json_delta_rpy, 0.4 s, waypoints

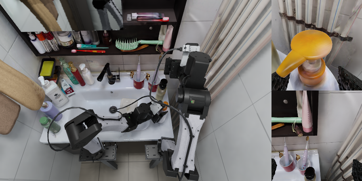R 265 -222 483, 93 -8 -37, -9 -100 0, 94. L 208 -190 151, 47 -82 -33, -87 -50 3, 59. Camera -160 -32 946, 53 -1 -85, -2 -100 -1

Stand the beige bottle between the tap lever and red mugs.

{"right": {"position": {"x": 0.6, "y": 0.0, "z": 1.0}, "rotation": {"roll": 0.2, "pitch": 0.6, "yaw": 0.3}}, "left": {"position": {"x": -9.4, "y": 29.4, "z": 30.1}, "rotation": {"roll": -0.6, "pitch": -0.9, "yaw": 0.5}, "grip": 0.64}}
